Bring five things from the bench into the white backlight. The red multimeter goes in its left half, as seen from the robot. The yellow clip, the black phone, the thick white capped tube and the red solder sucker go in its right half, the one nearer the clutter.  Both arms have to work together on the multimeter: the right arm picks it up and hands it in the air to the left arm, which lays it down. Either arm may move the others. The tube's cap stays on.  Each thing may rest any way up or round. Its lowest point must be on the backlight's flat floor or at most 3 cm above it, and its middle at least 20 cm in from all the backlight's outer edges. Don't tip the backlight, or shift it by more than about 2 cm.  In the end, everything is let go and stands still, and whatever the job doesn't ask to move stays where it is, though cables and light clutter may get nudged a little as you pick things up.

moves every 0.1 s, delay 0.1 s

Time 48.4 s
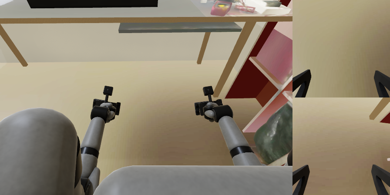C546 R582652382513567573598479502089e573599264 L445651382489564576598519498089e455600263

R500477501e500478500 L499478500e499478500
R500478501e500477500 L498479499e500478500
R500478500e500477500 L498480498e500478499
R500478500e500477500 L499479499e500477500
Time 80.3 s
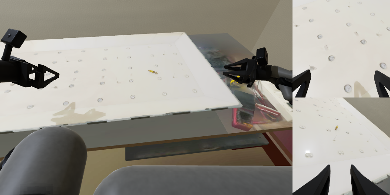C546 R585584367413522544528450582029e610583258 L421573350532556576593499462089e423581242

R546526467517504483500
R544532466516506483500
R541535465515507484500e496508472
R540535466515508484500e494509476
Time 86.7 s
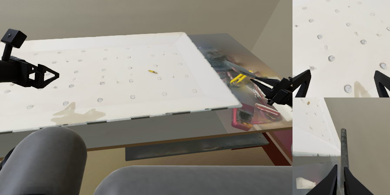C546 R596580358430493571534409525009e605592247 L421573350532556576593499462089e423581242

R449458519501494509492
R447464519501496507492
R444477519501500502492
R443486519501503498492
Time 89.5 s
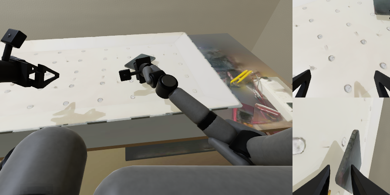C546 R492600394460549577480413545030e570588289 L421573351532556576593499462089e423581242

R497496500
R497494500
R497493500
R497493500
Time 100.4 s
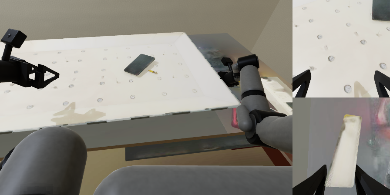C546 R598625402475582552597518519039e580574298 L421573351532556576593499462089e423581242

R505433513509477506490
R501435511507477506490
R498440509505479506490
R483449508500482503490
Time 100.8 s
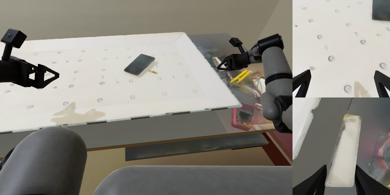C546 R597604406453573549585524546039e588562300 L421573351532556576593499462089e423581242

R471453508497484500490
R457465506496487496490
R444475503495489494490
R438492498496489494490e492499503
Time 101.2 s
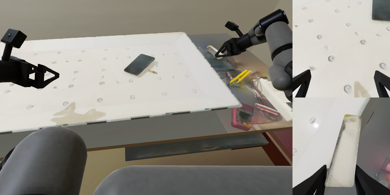C546 R583588408446577534574524563039e585546306 L421573351532556576593499462089e423581242

R441504494497490495490e496507500
R446510492501491495490
R450515491502492495490
R445520488501491495490
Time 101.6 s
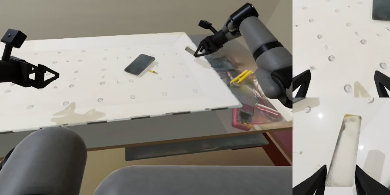C546 R558591405448581526566519573039e582550306 L421573351532556576593499462089e423581242

R445519489501491496490
R442515491503490496490
R445514492503491496490
R457515493502493496490
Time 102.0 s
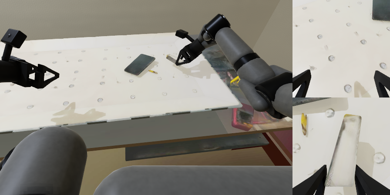C546 R537598401449583522557514581039e577557306 L421573351532556576593499462089e423581242

R468516494501495497490
R484513497501498498490
R493511499
R499507500
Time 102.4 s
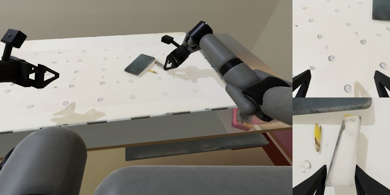C546 R528603400449584520554512583039e573560306 L421573351532556576593499462089e423581242

R500504500
R501501501501499498514
R501501501501499498514
R501501500500500499513
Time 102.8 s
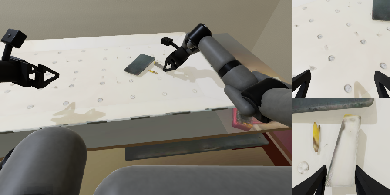C546 R527604400449584520554512584044e573560306 L421573351532556576593499462089e423581242

hold
hold
hold
hold
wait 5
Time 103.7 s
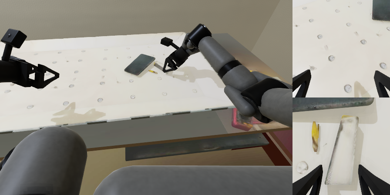C546 R528605400450584520554512584051e573560306 L421573351532556576593499462089e423581242

hold
R501491500
R503484499
R511476497500499499496
R519471495500498498500
R536475491500498496500
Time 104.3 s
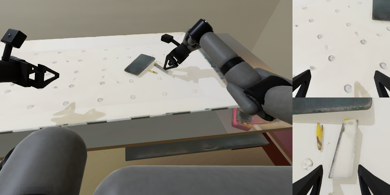C546 R530598399452585520553510584047e577557306 L421573351532556576593499462089e423581242

R545478488499497494500
R556484485498497493500
R561485484499497492500
R562487482499497491500
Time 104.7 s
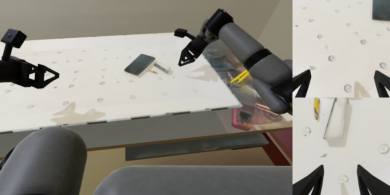C546 R550591394459590517550506587047e589551302 L421573351532556576593499462089e423581242

R561490481498497491500
R560495481496499489500e531468482
R560500481495500487500e525465484
R562502484496503484500
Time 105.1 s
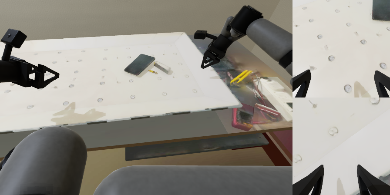C546 R572592386474596511547503588047e601544295 L421573351532556576593499462089e423581242

R564505484495505482500
R563510482494505481500
R561511482493505482500
R562510482493506481500e502480494
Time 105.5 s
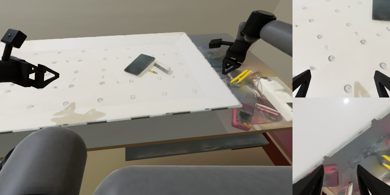C546 R597596380500600505553496585047e605536292 L421573351532556576593499462089e423581242

R560509482494505481500e500481496
R558506485496504482500
R559507485496505483500
R557517482498505488500
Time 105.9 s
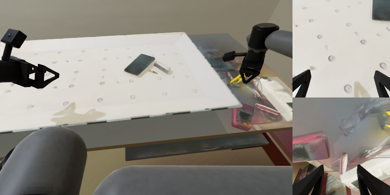C546 R620601373526597496556488582047e606534290 L421573351532556576593499462089e423581242

R551524481500505492500
R545534478502507499500
R540539478504508505500
R532537479503509508500
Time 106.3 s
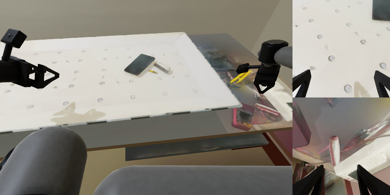C546 R637613367530596498561483577047e609538287 L421573351532556576593499462089e423581242

R525535478500510508500
R513525485499509507500
R506515491499507506500
R500506498500504504500
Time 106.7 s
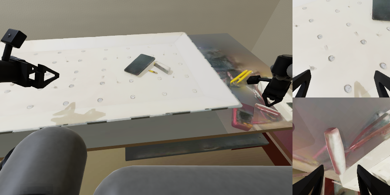C546 R647624359522597493572488569047e611543285 L421573351532556576593499462089e423581242

R495501502500501503500
R495499502
R497498501
R498498501
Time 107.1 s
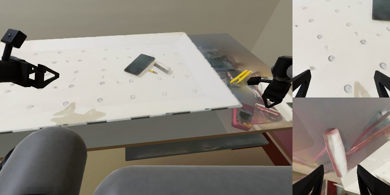C546 R646625360521598493572489568047e611544285 L421573351532556576593499462089e423581242

R498498501
R498498501
R497498501
R497498501
R498498501
R498497501
R497498501
R498498501
R498498501
R498497501
R498497501
R498498501
R498497501
R497498501
R498498501
R498497501
R498497501
R498498501
R498498501
R498498501
R499502498
R500506495
R502512493
R505515492
R505515493
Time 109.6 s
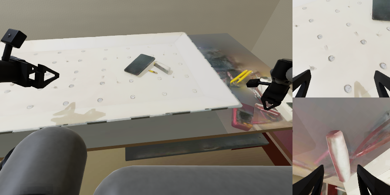C546 R645629359520598493572490569047e611546285 L421573351532556576593499462089e423581242

R505514495
R504510497
R501507500
R498503502501500501460
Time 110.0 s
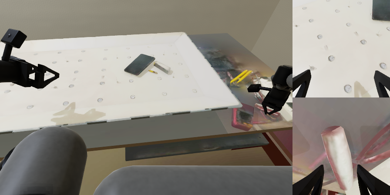C546 R648634356520598493573491568047e611548284 L421573351532556576593499462089e423581242

R499500502501500501460
R500498501501500501467
R500499500501500500472
R500499500500500500472
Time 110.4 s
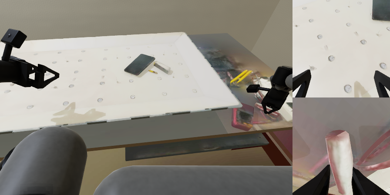C546 R647634357520598494572490568029e611549285 L421573351532556576593499462089e423581242

R499499500500500501472
hold
R501498500
hold
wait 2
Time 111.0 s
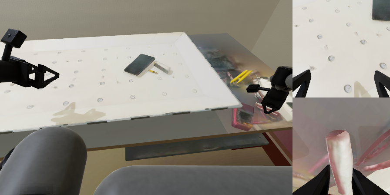C546 R648634357519598494572490568029e611548284 L421573351532556576593499462089e423581242

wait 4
R500487499502496501490
R499476498503492501490
R501458495505485502490
R503445495508480502490
R503435494510476503490
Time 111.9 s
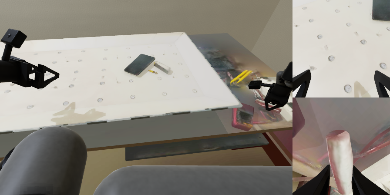C546 R644624357514599502561490579029e617540276 L421573351532556576593499462089e423581242

R504433492510474503490
R493441492508478503490
R483448494506483502490
R463460498503488502490
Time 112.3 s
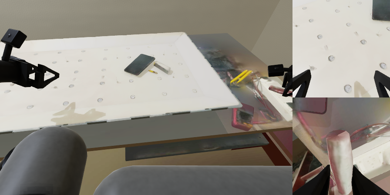C546 R642600355506598518533481593029e622523262 L421573351532556576592499462089e423581242

R451468500501493502490
R443474501499497502490
R440476502499498502490
R439475503499498502490
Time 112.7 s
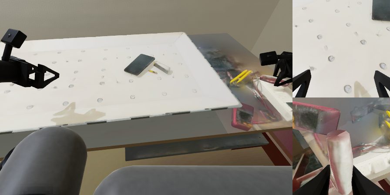C546 R623587356502598520524480595029e621515259 L421573350532556576593499462089e423581242

R434476504499497502490
R435477503499497502490
R436477503499497502490
R438476504e494509524
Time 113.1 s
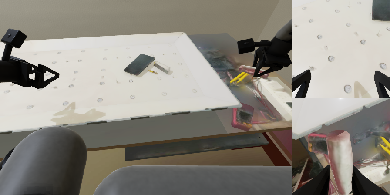C546 R599578357499598518523483596029e620515263 L421573351532556576593499462089e423581242

R437476504499498501490e491509529
R435483507499496501490
R437490508499495500490
R438502512499492498490
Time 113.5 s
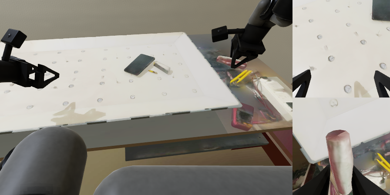C546 R576570358498599516521485597029e615518274 L421573351532556576593499462089e423581242

R442512515499491496490
R443522517499491495490e464504540
R442527518499490495490e459504539
R442525522500489494490
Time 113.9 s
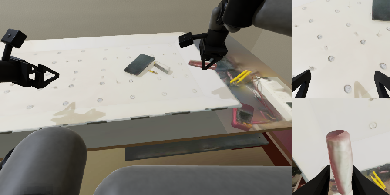C546 R554577364502599512509488599029e603522289 L421573351532556576593499462089e423581242

R441525522501488494490
R441528519500488494490
R441531517499488494490
R442531517499489494490e442510523
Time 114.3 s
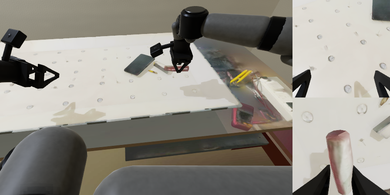C546 R533588374508599514495486599029e585526302 L421573351532556576593499462089e423581242

R442531515498489494490e438509518
R450526513499490496490
R458522511501492497490
R475519506501495498490
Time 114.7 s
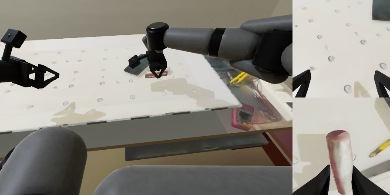C546 R515600380514598513481490598029e565531308 L421573351532556576593499462089e423581242

R487515502
R494507501
R499503502e494496500
R498501501501499500519e495495500
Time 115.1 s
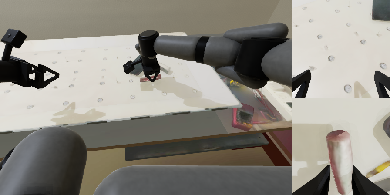C546 R510605381515598513479490597029e558534309 L421573351532556576593499462089e423581242

R498499500500499500519
R497499500500499500517
R498500500
R497499499
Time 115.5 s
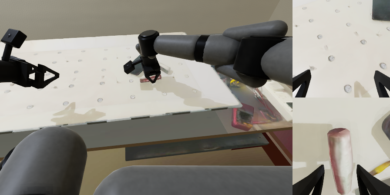C546 R511605382515598513478490597046e558533309 L421573351532556576593499462089e423581242

R498499499
R498500499
R498499499
R498499499
R498499499
R498499499
R498499499
R498499499
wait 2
R499491499
R498483499
R508476498501498500540
R520475498500498500540
